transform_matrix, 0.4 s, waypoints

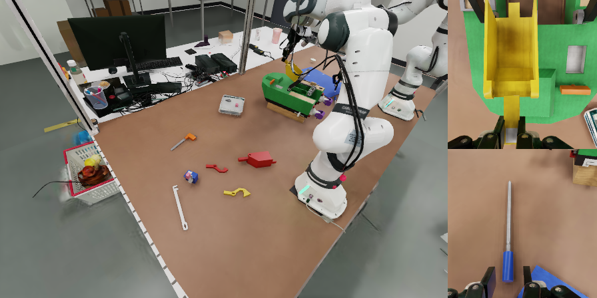R 321 -323 67, -29 60 -75, 90 44 0, 33. L 589 74 278, 17 -2 -99, -22 97 -6, 16. Camera -50 1170 752, 47 -48 -74, -66 -75 7
right matrix: -0.328 0.900 -0.287 0.321 0.671 0.435 0.600 -0.323 0.665 0.004 -0.747 0.067; gripper: 0.033
left matrix: -0.960 -0.225 0.167 0.589 -0.231 0.973 -0.020 0.074 -0.158 -0.058 -0.986 0.278; gripper: 0.016

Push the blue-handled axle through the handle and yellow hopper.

right matrix: -0.339 0.892 -0.298 0.304 0.675 0.451 0.584 -0.304 0.655 -0.003 -0.755 0.030
left matrix: -0.968 -0.219 0.125 0.587 -0.224 0.974 -0.030 0.071 -0.115 -0.057 -0.992 0.263; gripper: 0.000
